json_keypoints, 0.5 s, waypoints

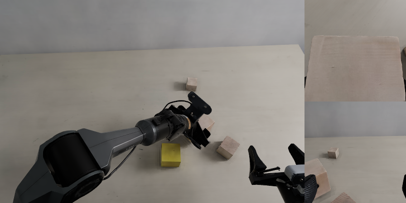R 178 -297 205, 97 4 -23, 4 -100 -2, 100. L 318 -145 70, 37 -48 -80, -79 -61 0, 81. Camera 5 9 726, 53 -2 -85, -3 -100 0
{"right": {"points": [61.5, -302.2, 233.0, 175.7, -237.2, 206.2, 180.4, -356.9, 203.6]}, "left": {"points": [273.6, -87.6, 165.6, 277.8, -175.4, 69.7, 357.8, -113.9, 69.9]}}

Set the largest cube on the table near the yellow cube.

{"left": {"points": [271.0, -83.4, 145.5, 289.3, -160.1, 49.3, 341.2, -120.2, 49.6]}}
